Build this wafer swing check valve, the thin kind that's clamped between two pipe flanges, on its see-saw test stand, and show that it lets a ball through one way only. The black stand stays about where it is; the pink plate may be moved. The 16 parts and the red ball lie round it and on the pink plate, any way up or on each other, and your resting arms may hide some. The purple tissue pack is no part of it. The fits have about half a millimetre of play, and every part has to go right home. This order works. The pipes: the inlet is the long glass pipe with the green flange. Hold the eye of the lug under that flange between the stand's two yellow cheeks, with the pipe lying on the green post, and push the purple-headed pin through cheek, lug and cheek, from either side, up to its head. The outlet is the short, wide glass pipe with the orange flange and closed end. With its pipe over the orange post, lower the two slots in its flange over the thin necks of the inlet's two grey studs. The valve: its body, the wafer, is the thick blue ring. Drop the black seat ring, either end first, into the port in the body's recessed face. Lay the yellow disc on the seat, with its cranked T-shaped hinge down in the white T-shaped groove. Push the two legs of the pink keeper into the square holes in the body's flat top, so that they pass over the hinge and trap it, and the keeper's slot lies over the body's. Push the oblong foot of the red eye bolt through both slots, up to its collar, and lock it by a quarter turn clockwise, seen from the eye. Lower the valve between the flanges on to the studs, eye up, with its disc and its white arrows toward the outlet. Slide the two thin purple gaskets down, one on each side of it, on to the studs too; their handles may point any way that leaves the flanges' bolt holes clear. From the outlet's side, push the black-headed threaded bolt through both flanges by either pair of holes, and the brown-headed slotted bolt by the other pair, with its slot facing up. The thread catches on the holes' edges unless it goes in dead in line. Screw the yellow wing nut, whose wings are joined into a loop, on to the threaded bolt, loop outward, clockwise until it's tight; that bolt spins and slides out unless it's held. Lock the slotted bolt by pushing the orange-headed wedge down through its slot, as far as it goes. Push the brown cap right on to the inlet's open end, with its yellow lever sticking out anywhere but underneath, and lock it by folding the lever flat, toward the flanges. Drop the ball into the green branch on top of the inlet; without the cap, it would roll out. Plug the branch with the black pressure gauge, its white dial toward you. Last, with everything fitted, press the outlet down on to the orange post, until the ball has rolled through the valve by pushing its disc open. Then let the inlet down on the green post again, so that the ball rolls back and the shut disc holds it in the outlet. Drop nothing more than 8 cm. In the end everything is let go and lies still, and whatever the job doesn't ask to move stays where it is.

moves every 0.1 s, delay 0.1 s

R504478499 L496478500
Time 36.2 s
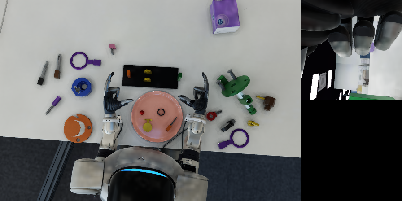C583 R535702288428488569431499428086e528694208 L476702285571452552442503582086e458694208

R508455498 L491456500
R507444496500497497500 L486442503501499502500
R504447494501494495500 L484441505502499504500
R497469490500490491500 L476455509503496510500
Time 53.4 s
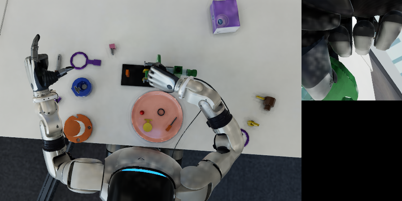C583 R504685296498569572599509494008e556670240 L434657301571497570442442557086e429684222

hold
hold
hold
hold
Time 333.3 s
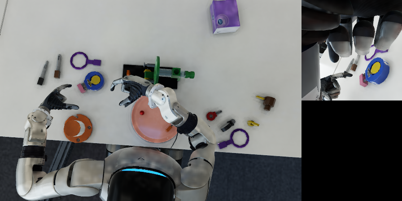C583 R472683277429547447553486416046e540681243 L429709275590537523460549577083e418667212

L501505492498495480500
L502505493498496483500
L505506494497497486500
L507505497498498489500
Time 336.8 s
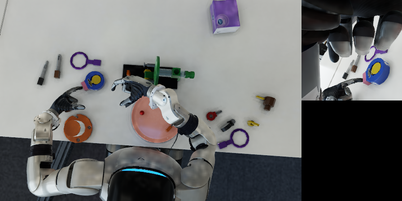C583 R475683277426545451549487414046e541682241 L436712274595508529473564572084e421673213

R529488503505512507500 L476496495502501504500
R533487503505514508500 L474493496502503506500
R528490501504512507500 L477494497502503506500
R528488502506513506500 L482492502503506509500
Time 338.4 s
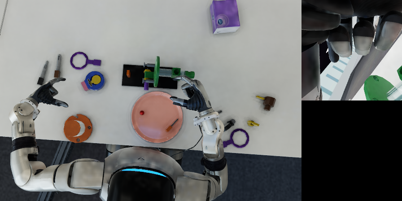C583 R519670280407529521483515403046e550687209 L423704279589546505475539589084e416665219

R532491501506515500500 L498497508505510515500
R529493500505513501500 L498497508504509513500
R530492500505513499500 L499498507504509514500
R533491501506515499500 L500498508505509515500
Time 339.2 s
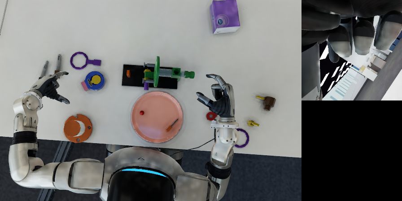C583 R540663281419524554453529417046e549687205 L424704284572569494485524596084e415662223

R533495501505514497500 L502500508505509514500
R536494502505515495500 L503500509505509516500
R532495501505514495500 L502500508505508514500
R533495502505514494500 L503501508505508514500
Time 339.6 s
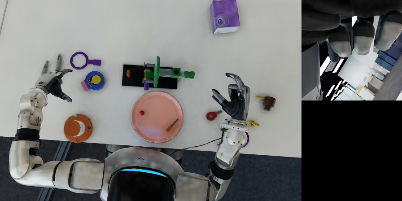C583 R551660282430522568441536428046e549687205 L426705286560579490493517598084e415661224

R535493502506515493500 L504502508506509515500
R532494502505513494500 L504501508505508514500
R533494501505513493500 L504502508505508515500
R536493501505513492500 L505503509506509516500
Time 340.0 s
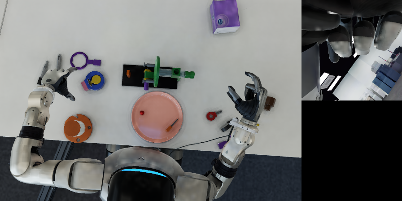C583 R564656282445519581432546443046e549687207 L429706288546588489502511599084e416661226

R532494501505512492500 L504503508506508514500
R519498500502507495500 L506505508506509515500
R507501500500503497500 L510507510507510517500
L515509511508512520500
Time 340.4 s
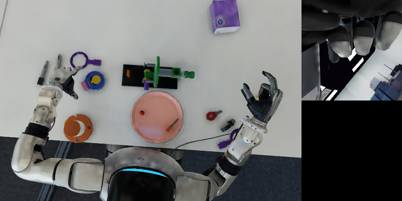C583 R571655282455517587429552453046e550687208 L433709291530595491513506599084e416663228

L514510510507511519500
L509507507505508515500
L507506505504506511500
L506505504504504509500
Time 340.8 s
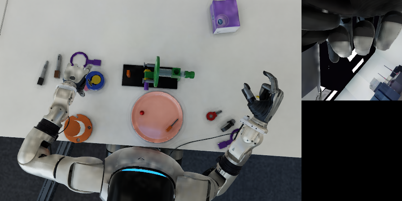C583 R572654282455518588429553453046e551687208 L437712293514599494523503597084e418666231

L507504505504504508500
L505503505503503507500
L504502505503503507500
L504502504503503506500
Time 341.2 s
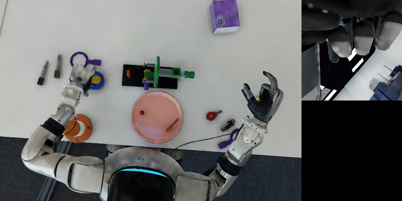C583 R572655282455519587429553453046e551686208 L441714293506600496527503596084e419668233

L504502505503503506500
L504501505503503505500
L502499504503501504500
L498498503502500503500
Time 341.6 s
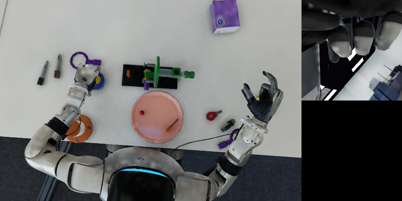C583 R571655282455519587429553452046e551686208 L443716294502600497530502595084e420670234

L498497504
L498497504
L498497504
L498497504
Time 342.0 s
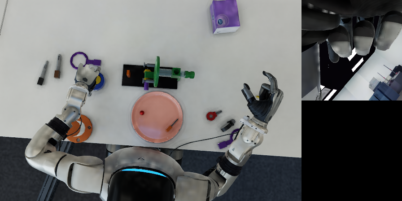C583 R571655282455519587430553452046e551686208 L442716294501600497530502595084e420670234

L498497503
L499498502
hold
hold
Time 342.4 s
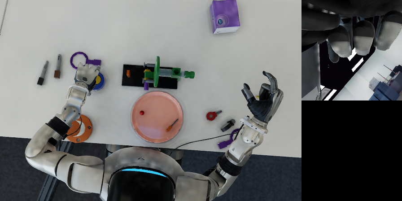C583 R571655282455519587430553452046e551686208 L442715294500600498530502595084e420670234

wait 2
L499504501
L499508501
L500511501
L501510500
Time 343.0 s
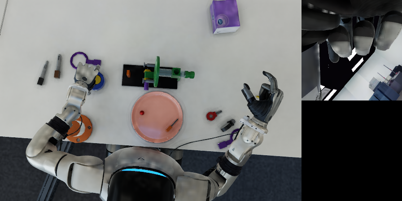C583 R571655282455519587430553452046e551686208 L442717295500600499530501596084e421671234

L501510499
L501509499
L502510499
L501509499
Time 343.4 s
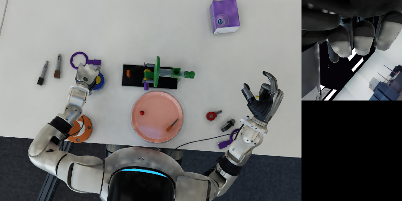C583 R571655282455519587430553452046e551686208 L442719295500600499530501596084e422672234

L501506499
L501503499
L502502499500501500484
L502502499500501500484
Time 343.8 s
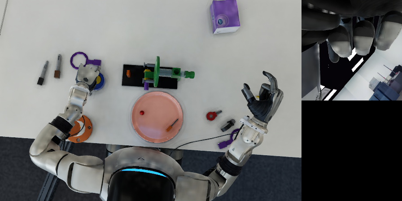C583 R571655282455519587430553452046e551686208 L441721295500600499530501595078e422673234

L502501499500500500492
L501501499
hold
L501501499
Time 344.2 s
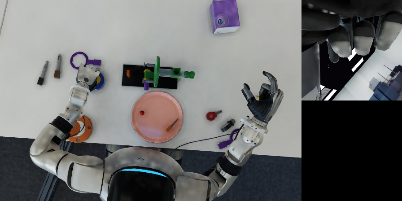C583 R571655282455519587430553452046e551686208 L442721295499600499530501595071e422673234

L501501499500500500460
L501501499500500500460
L501501499500500500460
hold
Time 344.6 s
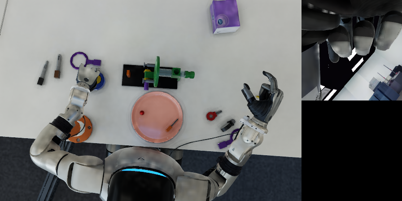C583 R572655282455519587430553452046e551686208 L442721295499600500530501596071e422673234

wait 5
L500486498
L499472498499499500490
L493473497501491502490
L487480499504482504490
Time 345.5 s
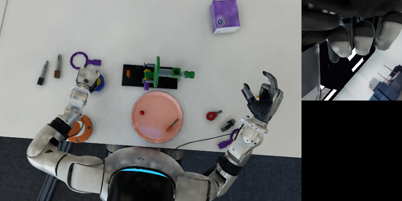C583 R572655282455519587430553452046e551686208 L442718293499600496530504595071e421671234

L483490496504477505490
L481492496504477506490
L482494494503477504490
L482495494504476503490
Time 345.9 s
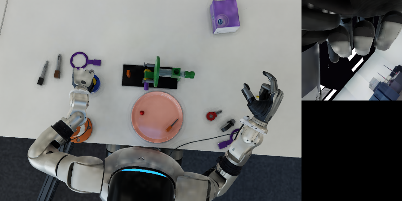C583 R572655282455519587430553452046e551686208 L437715290494600496503504600071e422673233

L482495494504476501490
L482495495504476500490
L482495495504477499490
L484496496504479499490
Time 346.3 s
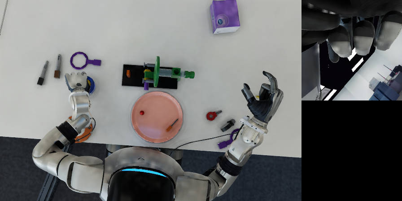C583 R572655282455519587430553452046e551686208 L434716287496600496479503598071e423675232

L487495498504484499490
L490498500504489500490
L492500502503493500490
L493502502503495500490
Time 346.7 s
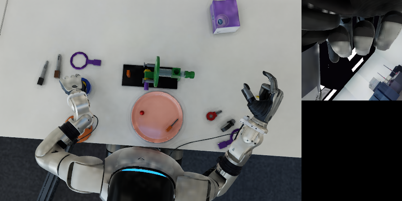C583 R572655282455519587430553452046e551686208 L431716285499600497463503593071e424677232

L493503502503495500490
L494503502503495500490
L494500503503496501490
L495497503502497501490
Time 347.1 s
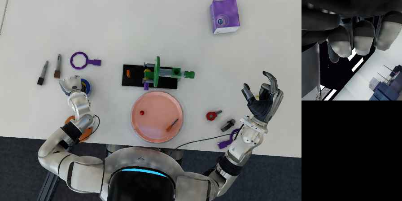C583 R572655282455519587430553452046e551686208 L430719284500600497459503591071e425678232

L496496503
L497496503
L497495504
L497495504
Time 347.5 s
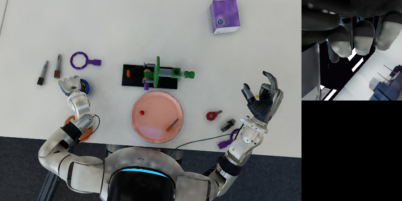C583 R572655282455519587430553452046e551686208 L430719284500600497457503590071e426679232

L497496503
L497497502
L498497502
L498498502
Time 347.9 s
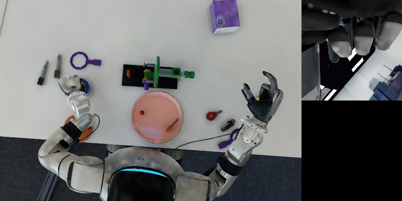C583 R572655282455519587430553452046e551686208 L429718285499600498457501590071e425678232

L499499501
hold
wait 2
L500503500
L500506499
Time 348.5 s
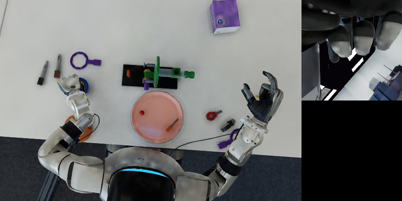C583 R572655282455519587430553452046e551686208 L429718285499600499457500590071e426678232

L501506499
L502509497500500500490
L502509497
L502508497
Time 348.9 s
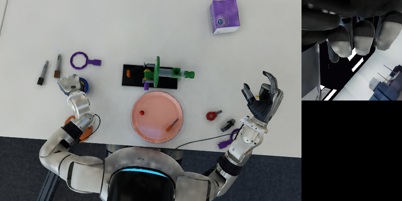C583 R572655282455519587430553452046e551686208 L429719285498600500457499590071e426679232

L501505498
L502504498
L502504498
L503504497
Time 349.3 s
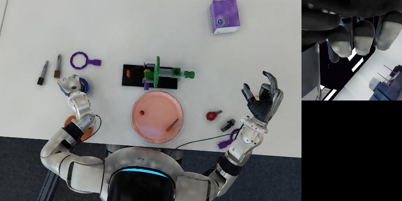C583 R572655282455519587430553452046e551686208 L428720285497600501456498590071e427680232

L503504497
L502503498
L501502499
hold
hold
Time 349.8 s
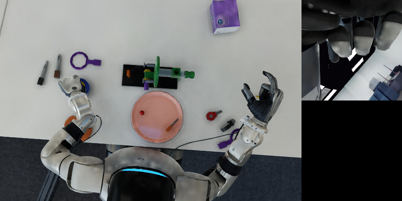C583 R572655282455519587430553452046e551686208 L429721285498600501457499590071e427680232

hold
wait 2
L501501499499500500517
L501501499499500500517
L501501499499500500515
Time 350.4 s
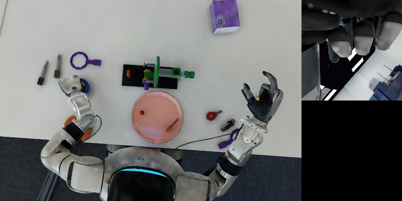C583 R572655282455519587430553452046e551686208 L429721285498600500457499590076e427680232

L499498501
L499498501
L499498502
L499498502
L499498501
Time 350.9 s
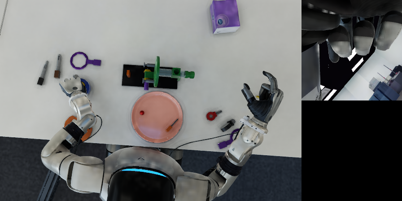C583 R572655282455519587430553452046e551686208 L429721285498600499457500590084e427680232

hold
hold
hold
hold
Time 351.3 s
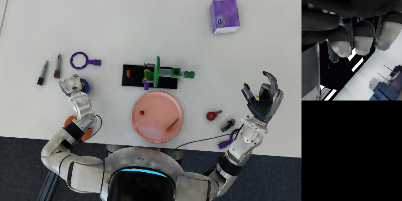C583 R572655282455519587430553452046e551686208 L429721285498600499457500590084e426680232

L500488500501501500500
L501476500501503501500
L501474500502509504500
L503481500503515506500
L504489500504519507500
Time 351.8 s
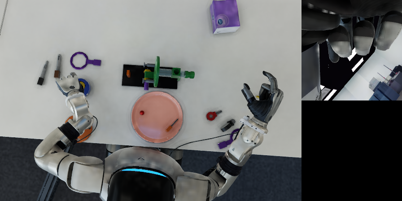C583 R572655282455519587430553452046e551686208 L428714285494600501462496593084e423676231

L504492501505520507500
L503493502505520507500
L502493502505520508500
L502494502505520508500
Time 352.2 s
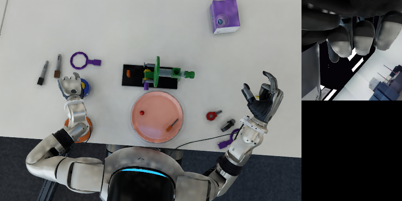C583 R572655282455519587430553452046e551686208 L429711284485598509486489598084e420672227

L503495502505520507500
L503496502505520507500
L502496502505520507500
L502497502505520507500
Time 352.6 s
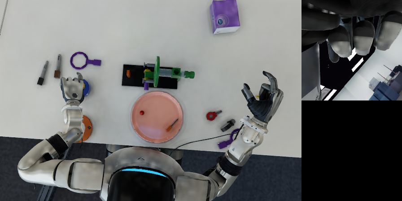C583 R572655282455519587430553452046e551686208 L429710285478596519512483598084e417667224

L501497502504520507500
L501498502504519508500
L500499501504519508500
L500501501505519508500
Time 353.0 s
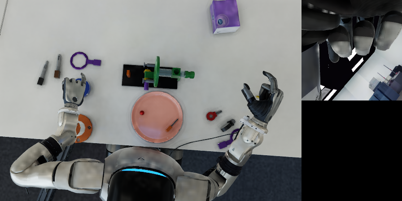C583 R572655282455519587430553452046e551686208 L429709285475592530537481591084e415662222

L499501500505520508500
L499502500505519508500
L499503499504519509500
L499504499504519509500
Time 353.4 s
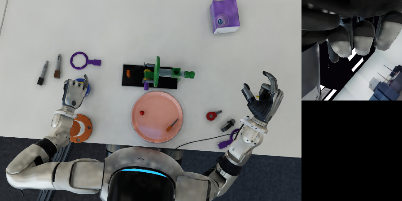C583 R572655282455519587430553452046e551686208 L429709286475587542559479578084e415659222

L498504498503520509500
L498505498503519509500
L498505499503519509500
L498506499504519509500
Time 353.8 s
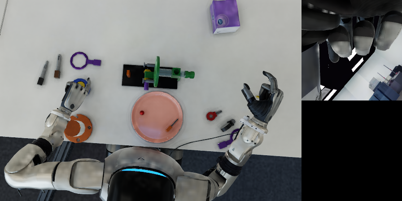C583 R572655282455519587430553452046e551686208 L430709286478582552578483560084e415657223

L497507499503519509500
L497508498503519509500
L497509498503519509500
L497510498503518509500
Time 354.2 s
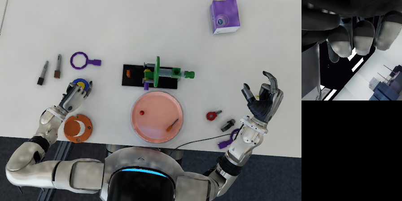C583 R572655282455519587430553452046e551686208 L430710287484577562592489538084e415659224

L496511498504518509500
L496511498503516508500
L495512497502515508500
L495510498501512507500
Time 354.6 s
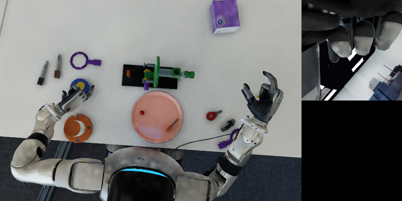C583 R572655282455519587430553452046e551686208 L430713288491571570599497515084e416662226

L495508497500506504500
L496505498
L497502498
L497501499
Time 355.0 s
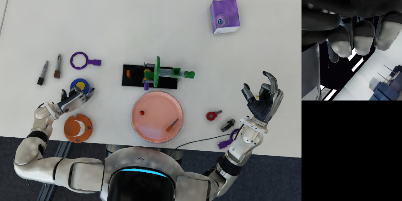C583 R572655282455519587430553452046e551686208 L430715287494570571600502506084e417664227

L496501500
L496501500
L497501499
hold
hold
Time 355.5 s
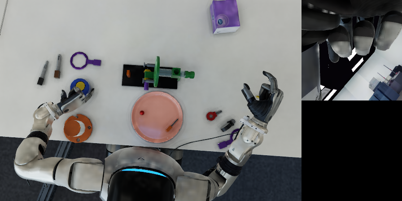C583 R572655282455519587430553452046e551686208 L429715287494571571600502506084e417664227

hold
hold
hold
L500503504
L501506507
